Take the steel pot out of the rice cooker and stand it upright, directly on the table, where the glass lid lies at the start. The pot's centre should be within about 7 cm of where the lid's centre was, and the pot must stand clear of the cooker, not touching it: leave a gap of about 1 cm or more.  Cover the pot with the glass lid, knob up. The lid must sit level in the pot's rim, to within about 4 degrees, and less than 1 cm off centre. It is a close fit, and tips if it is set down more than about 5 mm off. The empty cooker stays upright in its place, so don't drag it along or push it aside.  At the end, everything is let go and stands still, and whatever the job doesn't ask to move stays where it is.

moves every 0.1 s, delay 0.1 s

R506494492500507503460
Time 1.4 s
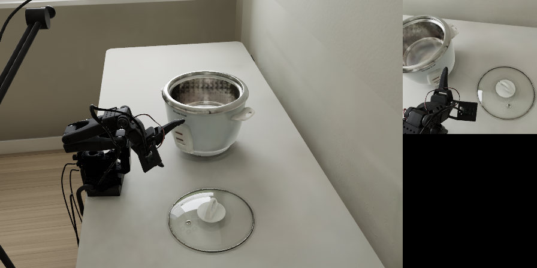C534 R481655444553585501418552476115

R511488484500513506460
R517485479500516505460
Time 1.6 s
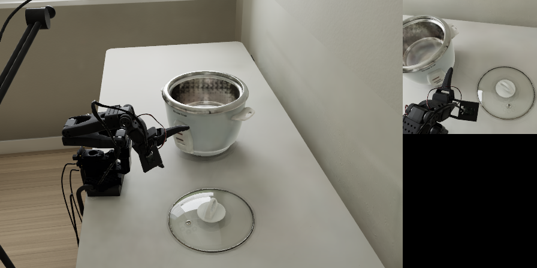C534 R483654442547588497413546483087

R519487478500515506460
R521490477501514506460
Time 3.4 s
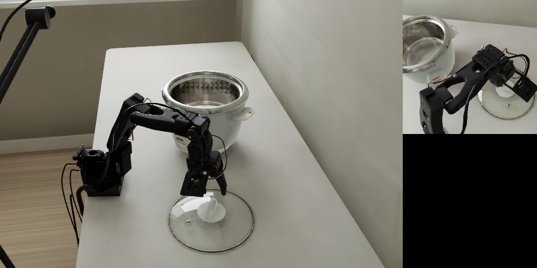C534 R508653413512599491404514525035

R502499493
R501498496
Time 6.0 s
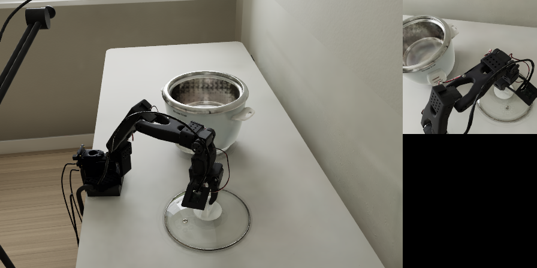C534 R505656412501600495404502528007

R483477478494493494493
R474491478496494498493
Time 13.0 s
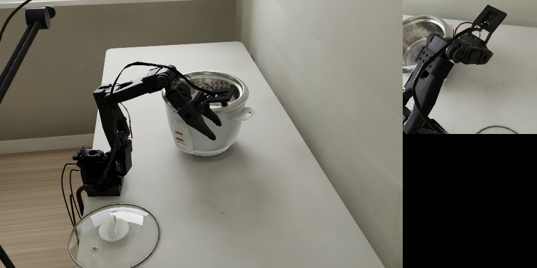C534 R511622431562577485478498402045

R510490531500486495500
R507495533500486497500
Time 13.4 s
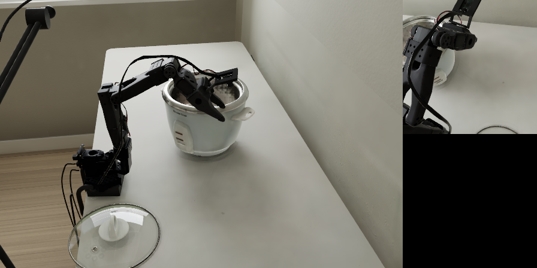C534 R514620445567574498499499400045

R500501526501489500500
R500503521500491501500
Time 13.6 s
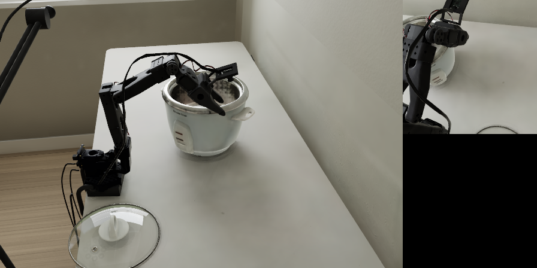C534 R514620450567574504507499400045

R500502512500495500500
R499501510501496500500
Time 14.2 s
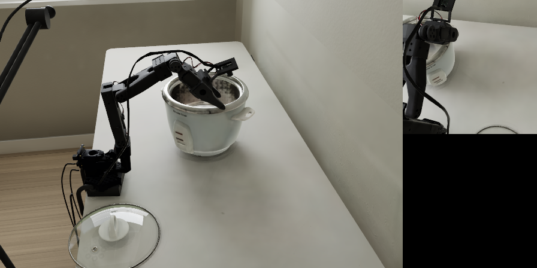C534 R514621457566574511517499401045

R498502508500497500500
R498502508500497501500
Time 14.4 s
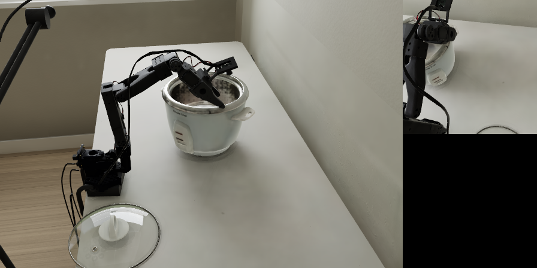C534 R514621458566574512518500402045

R498501508500497501500
R499500505
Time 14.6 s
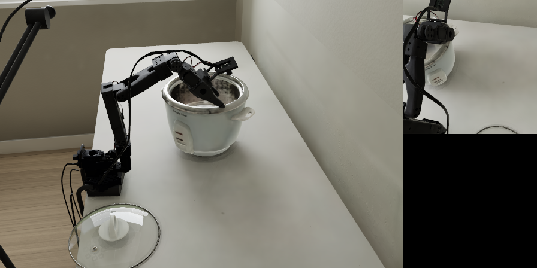C534 R514621460565575513521500402045

hold
hold
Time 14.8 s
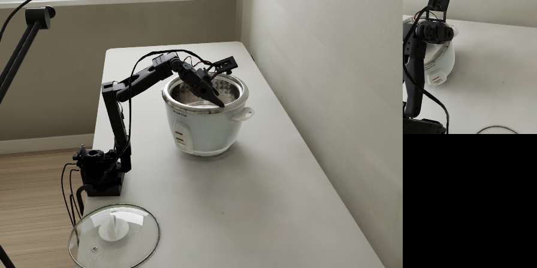C534 R514622460565575514521500402045

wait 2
R499508501
R499516501
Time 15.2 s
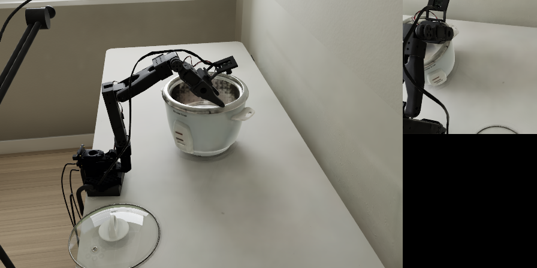C534 R514623460565575514521500402045

R499520501
R499518501
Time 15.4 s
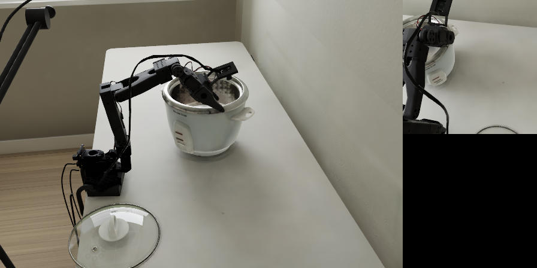C534 R514628460564575514521500402045

R499513502500499500500
R499508503
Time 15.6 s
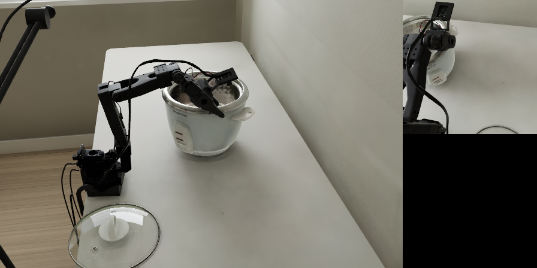C534 R514630461564575514522500402045

R499505504500498500500
R499505505
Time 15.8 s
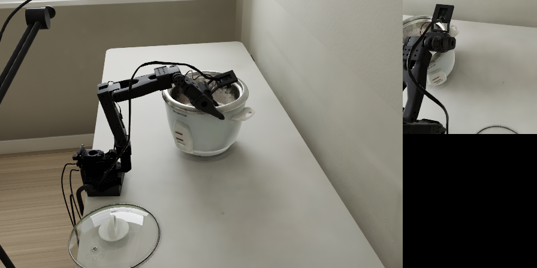C534 R514631462564575515523500403045

R500503503500499500460
R500502501500500500460
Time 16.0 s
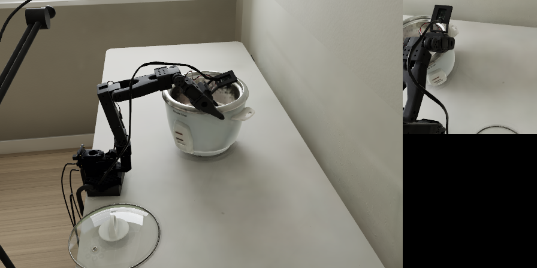C534 R514631463564575516525500403027

R500500500500500499466
R500501498500501500480
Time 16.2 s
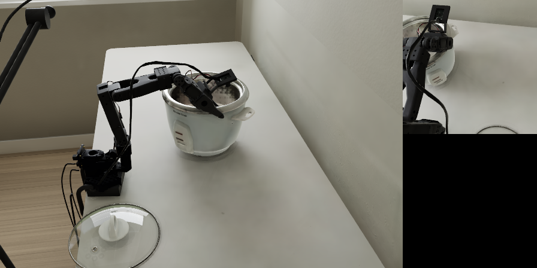C534 R513631463564575517526500403020

R500501498500501500480
R500501497500501500480
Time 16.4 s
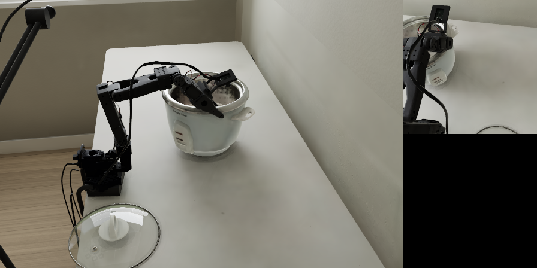C534 R513631463564575517526500403020

R500491498
R500481499
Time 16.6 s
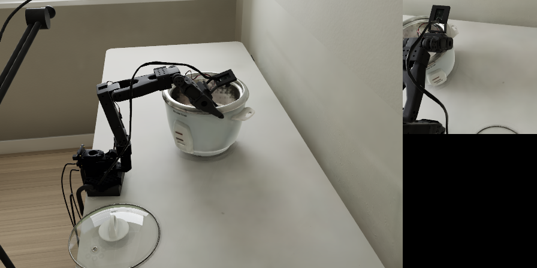C534 R513630463563576517526500403020

R498474499503504498490
R497471499507507496490
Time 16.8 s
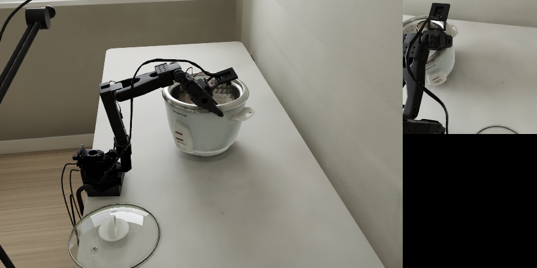C534 R513628463561577516525501403019

R494473499511511496490
R492475498514513495490
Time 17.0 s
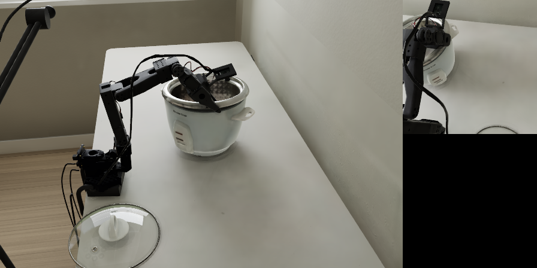C534 R511626463559579516518506402018

R491474498516514492490
R491474498516513491490
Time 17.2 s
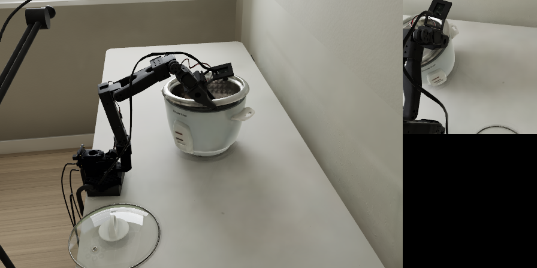C534 R509623463562576518508516402016

R492478496516513492490
R492480496517513492490
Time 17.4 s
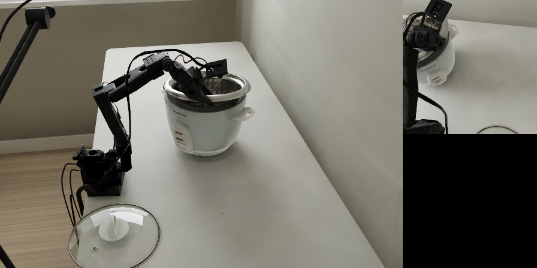C534 R507621463565574519500525403015

R493479497517513490490
R494480497517512490486
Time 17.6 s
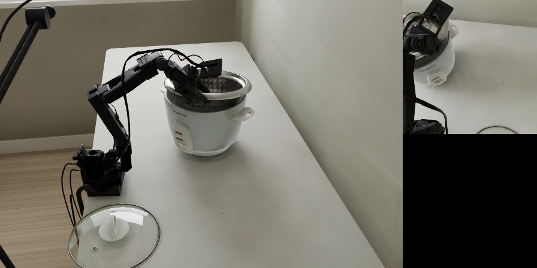C534 R506618464569569522493537407013

R492480498517510491488
R490477500518509490488
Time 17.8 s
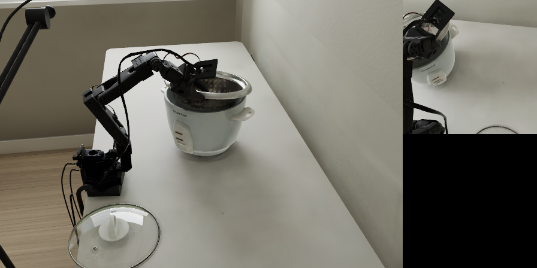C534 R504616464573564524487547413010

R486473505518505490490
R482465511518500488490
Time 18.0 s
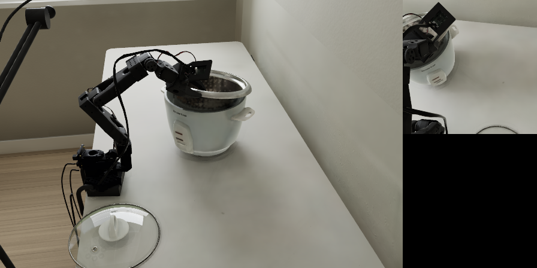C534 R502614465576560527484557419010

R486459506513499490491
R490450504508499490491
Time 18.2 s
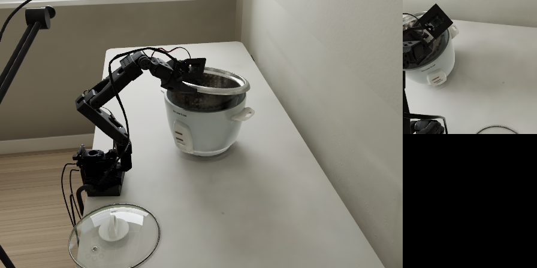C534 R500609466577556530485562423010

R495463502506500491490
R496480501504500494491
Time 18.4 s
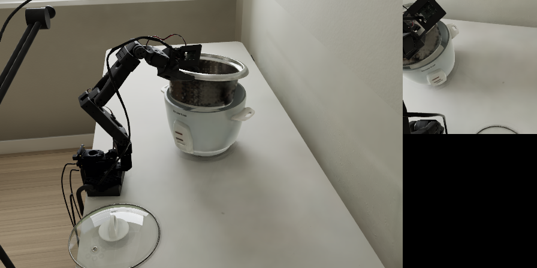C534 R500602466579553532487565425010

R496488500503500496491
R496489500503499495491
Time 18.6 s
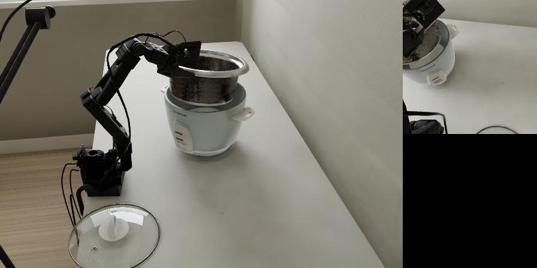C534 R500603466578554531485564425010

R496487500503499494491
R496487501504499494491
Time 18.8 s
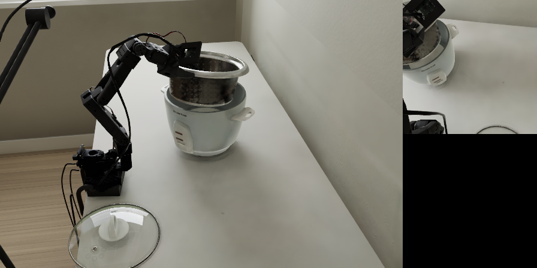C534 R500603466578554531485564425010

R496487501504499494491
R496491500503499496491
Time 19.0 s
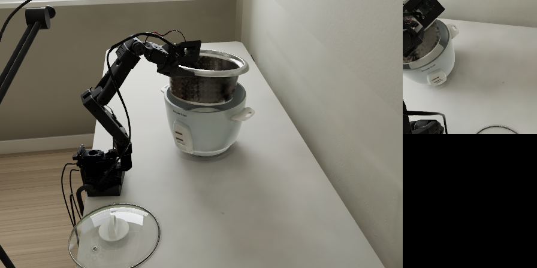C534 R500602466579553532487565425010

R497492500502500496491
R498495500
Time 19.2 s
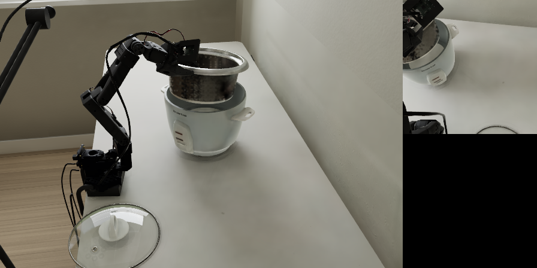C534 R499600466580551532488566426010

R499497500
hold
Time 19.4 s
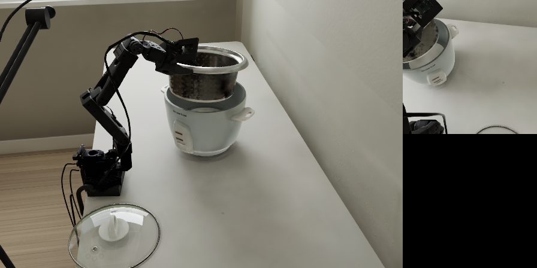C534 R499600466580550533488567426010

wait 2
R500491500
R499484500501500499491
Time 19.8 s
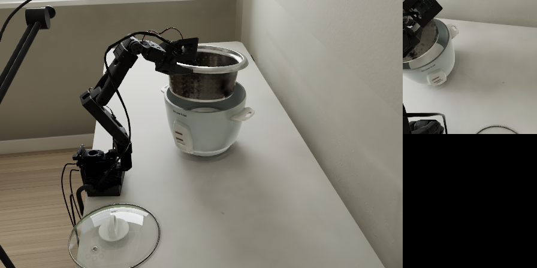C534 R499596466582547533491568427010

R503485493501505500490
R507491485500509502490
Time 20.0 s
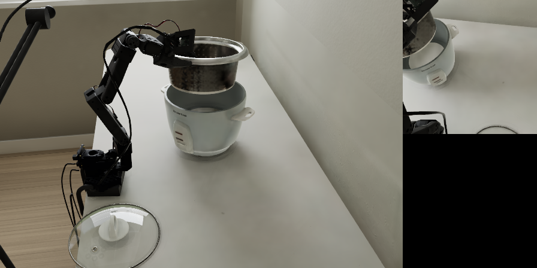C534 R498593466582546534491569428010

R511497474499515502490
R512501466499519501490
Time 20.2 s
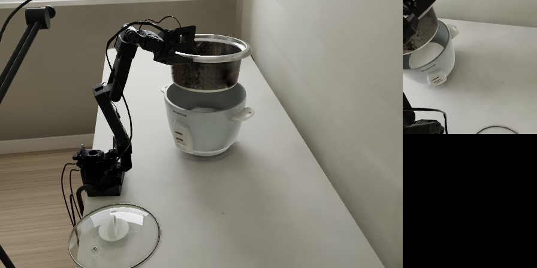C534 R500591461586544526485570430010

R510505464499520503490
R509506464499520504490
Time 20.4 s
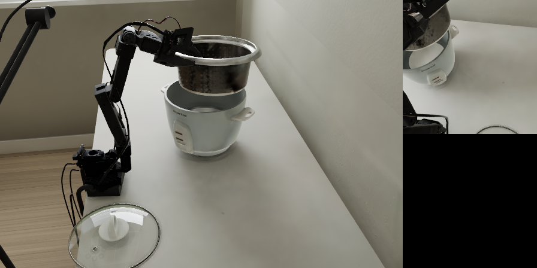C534 R502591453589544513476570432010

R507507463500520504490
R505508463500520505490
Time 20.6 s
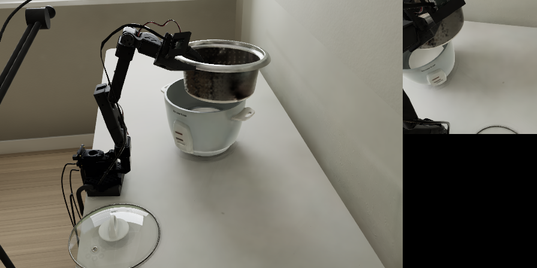C534 R503591446589545501466569437010

R501506463500519504490
R498505463500519503490
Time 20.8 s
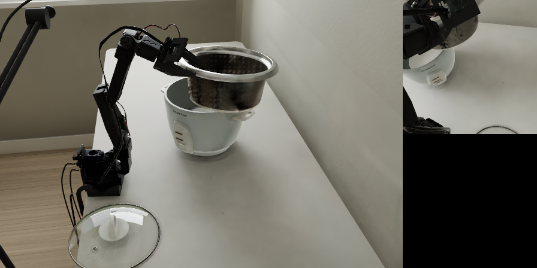C534 R503591438589545489458569442010

R496507462501520504490
R495509463502519504490
